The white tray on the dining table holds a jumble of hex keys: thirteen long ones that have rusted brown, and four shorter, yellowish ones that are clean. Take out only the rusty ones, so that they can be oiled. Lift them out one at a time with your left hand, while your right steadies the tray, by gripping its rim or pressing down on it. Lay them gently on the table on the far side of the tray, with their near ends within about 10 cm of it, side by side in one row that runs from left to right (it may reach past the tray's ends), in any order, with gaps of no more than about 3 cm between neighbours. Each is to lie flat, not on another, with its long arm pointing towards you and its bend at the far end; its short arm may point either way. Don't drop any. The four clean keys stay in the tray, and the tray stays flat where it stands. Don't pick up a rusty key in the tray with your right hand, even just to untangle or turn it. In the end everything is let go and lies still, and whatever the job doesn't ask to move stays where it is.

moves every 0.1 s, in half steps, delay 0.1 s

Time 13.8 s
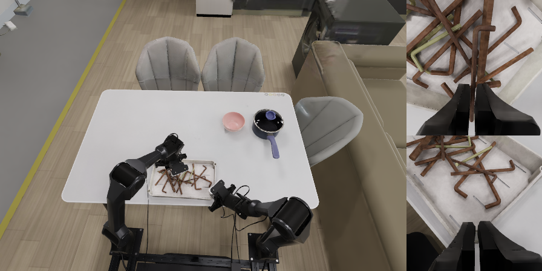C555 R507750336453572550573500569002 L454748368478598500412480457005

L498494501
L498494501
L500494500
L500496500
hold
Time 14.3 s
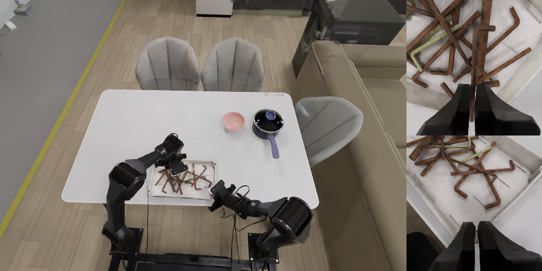C555 R507750336453572550573500569002 L454747368478598500412480457005

hold
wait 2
L508500518507486497496
L516500534510472493496
L519500540514460491496
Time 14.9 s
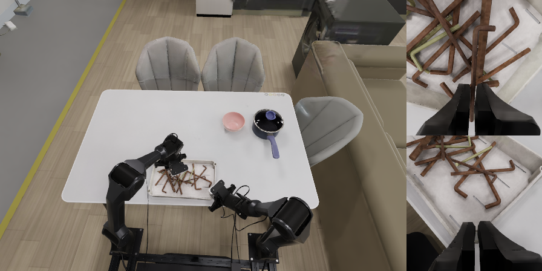C555 R507750336453572550573500569002 L454747368478598501413481455005

L520502537513452490496
L516506530511450490496
L517506527510448489496
L515504526508448489496
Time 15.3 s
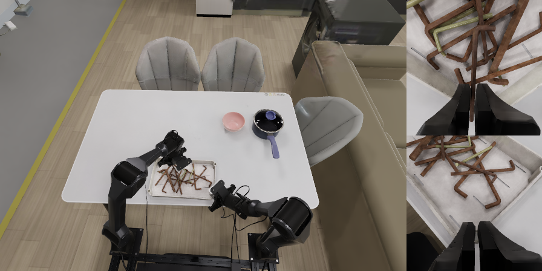C555 R507750336453572550573500569002 L456747373481598502425487435005

L516504525510448489496
L515502524510448489496
L515502524508448489496
L516502525508448489496
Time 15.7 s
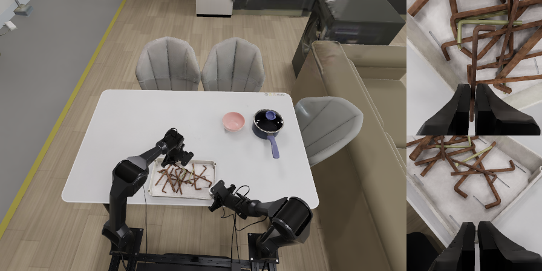C555 R507750336453572550573500569002 L458747376484599502445493417005

L517502527508448489496
L515500524508446489496
L515500524507446488496
L515498524507446488496
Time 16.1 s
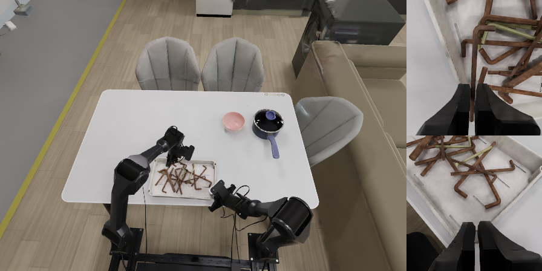C555 R507750336453572550573500569002 L460748379487599503469498405005

L516498525507448488496
L516498525507448488496
L516498525507448488496
L516496525507446488496
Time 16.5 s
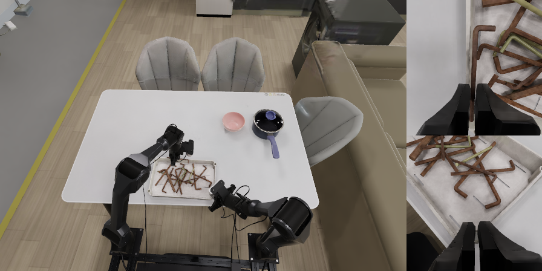C555 R507750336453572550573500569002 L461748382490599502496502400005

L516496525507446488496
L517494527507446486496
L517494527507446486496
L517494527507446486496
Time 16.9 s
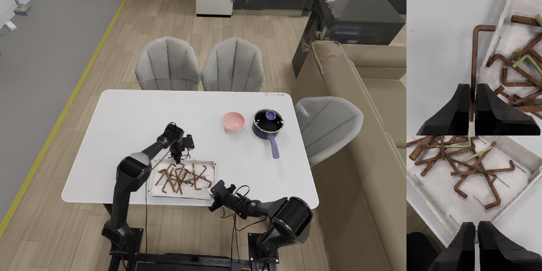C555 R507750336453572550573500569002 L462749385493600503524504403005

L519494526507448486496
L520494528507448486496
L520492528507448486496
L520492528507446486496
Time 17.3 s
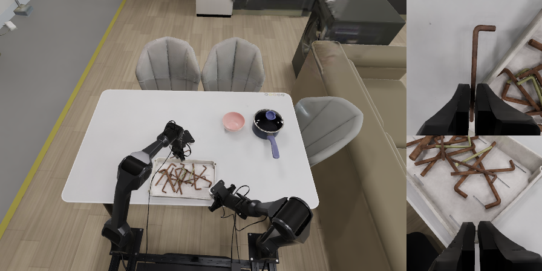C555 R507750336453572550573500569002 L464749387496600503549504413005

L518490529506446484496
L519490531506446484496
L519490531506446484496
L519490531506446484496
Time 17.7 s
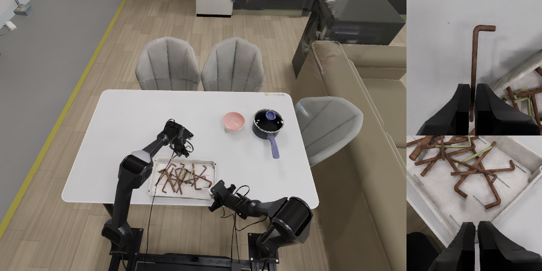C555 R507750336453572550573500569002 L465750390499600503572503430005

L521490530504448485496
L521490530504448485496
L521490530504448485496
L519492531504446485496
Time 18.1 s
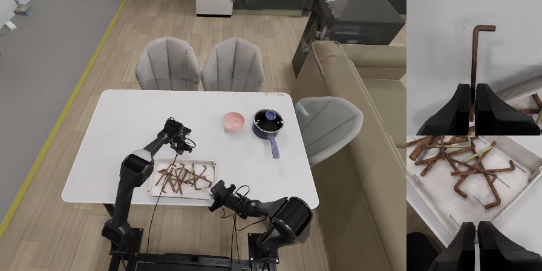C555 R507750336453572550573500569002 L466751393502600503588500452005

L520494533503446483496
L520502533503448483496
L520506533502452486496
L518504529503462488496
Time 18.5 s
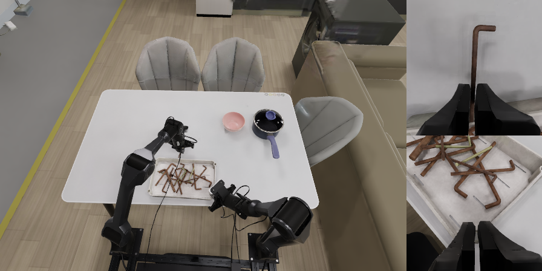C555 R507750336453572550573500569002 L467753396505600502597496478005

L515502524505476491496
L514498520505486491496
L514498520506490493496
L514498520506492493496
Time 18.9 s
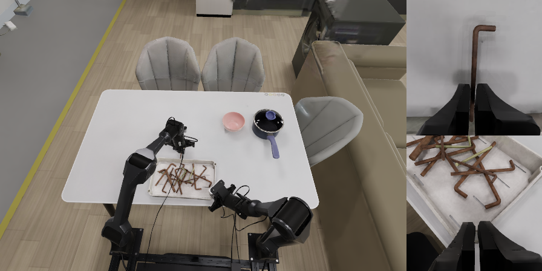C555 R507750336453572550573500569002 L468757397505600500599495489005

L514498520506492493496
L513496518506494493496
L513490518506494493496
L513484518507494492496
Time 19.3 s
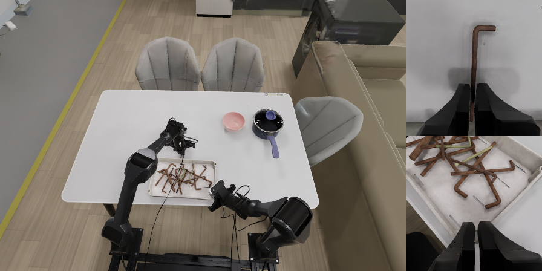C555 R507750336453572550573500569002 L468760397504600499599495491005

L513480518507494492496
L513480518507496492496
L513480518508496494496
L513480518508496494496
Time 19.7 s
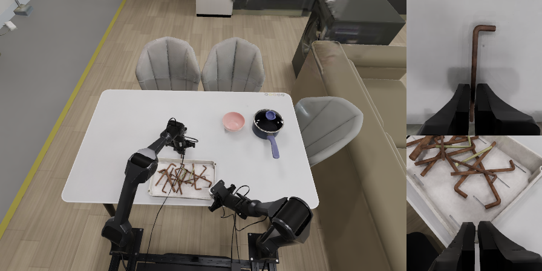C555 R507750336453572550573500569002 L468760397505600499599495491005

L510484513506496495496
L508488507505498496496
L505492506
L503492505
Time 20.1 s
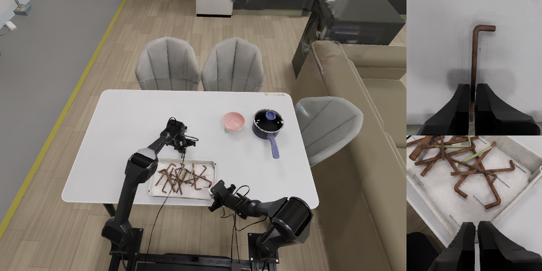C555 R507750336453572550573500569002 L469759398506600501600494492005

L502492504
L502494504
L501496502
hold
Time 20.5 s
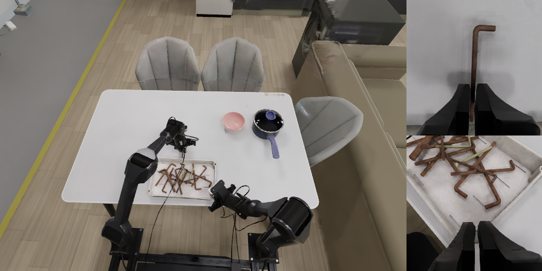C555 R507750336453572550573500569002 L470758399507600502599493492005

hold
L499504503
L497510504498500501496
L496514506
L497518508496500502496
L497524504
L496528497495500503496
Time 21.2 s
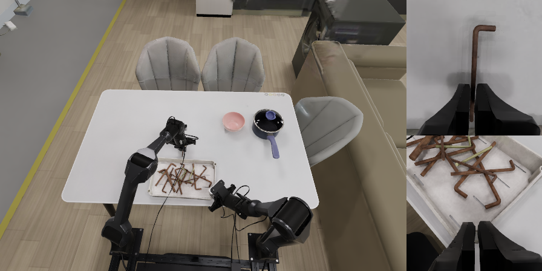C555 R507750336453572550573500569002 L470758401508600503599492493005

L497528495495500503496
L497528493495500503496
L497528495
L497528495
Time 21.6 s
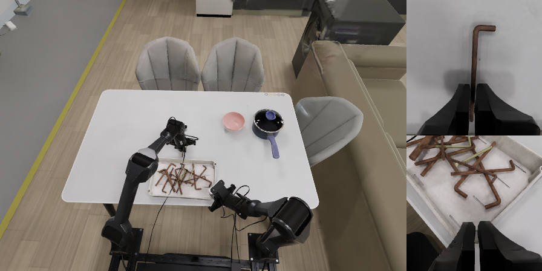C555 R507750336453572550573500569002 L470760401507600502600493493005

L497526495
L497522495
L500500500500500500496
hold
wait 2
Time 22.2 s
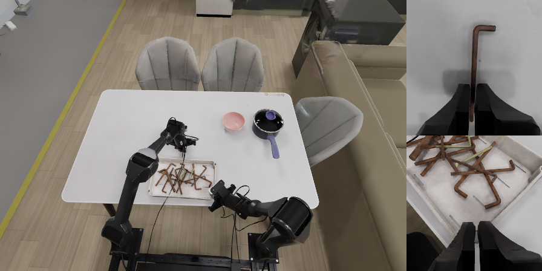C555 R507750336453572550573500569002 L470761401507600502600493493005

hold
hold
hold
hold
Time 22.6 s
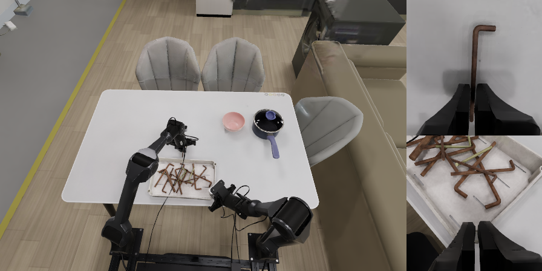C555 R507750336453572550573500569002 L470761401507600502600493493005

hold
hold
L500502500500500500514
L500502500500500500512
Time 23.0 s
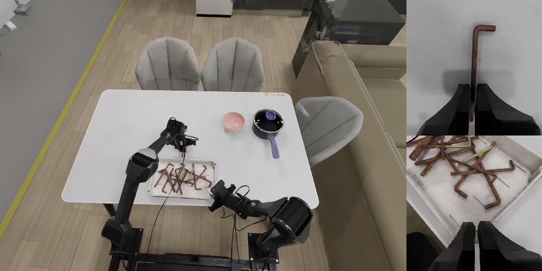C555 R507750336453572550573500569002 L470761401508600502600493493006

L500502500500500500508
hold
hold
hold
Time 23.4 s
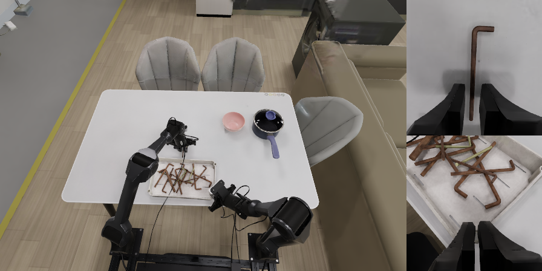C555 R507750336453572550573500569002 L470761401508600503599492493015

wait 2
L495468494502502499500
L491434486505504497500
L479428465511512499500
L468434446513520500500
L466454441513524500500
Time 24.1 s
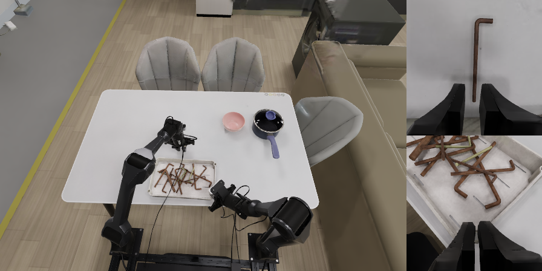C555 R507750336453572550573500569002 L468753397509600505599492491015

L462474438516528501500
L460488437521530501500
L460494443521528501500
L461498445521530503500
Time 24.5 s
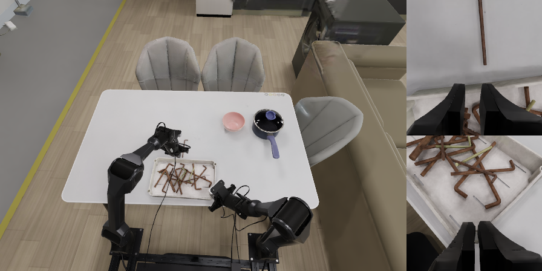C555 R507750336453572550573500569002 L461748385510599511597492477015

L458500443523530502500
L462504447521530503500
L461506445522530505500
L461506445522530505500
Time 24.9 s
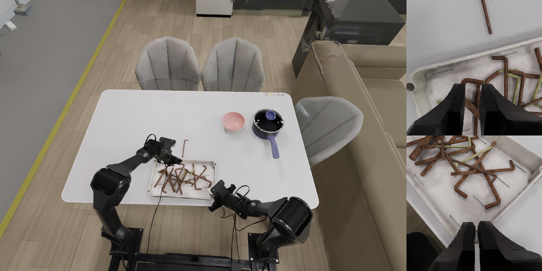C555 R507750336453572550573500569002 L454746373513597520593496462015

L463508449520528506500
L468512455516522506500
L475516465511516506500
L479518474509514505500
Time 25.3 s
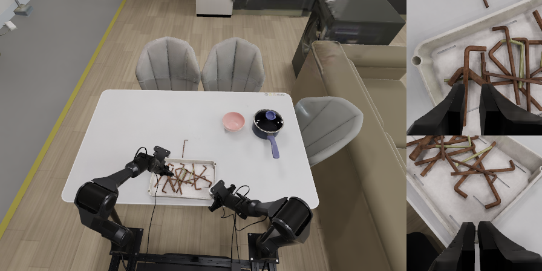C555 R507750336453572550573500569002 L448745363514595527587501451015

L483518482508512503500
L489516490506508504500
L495522498504506503500
L500528504
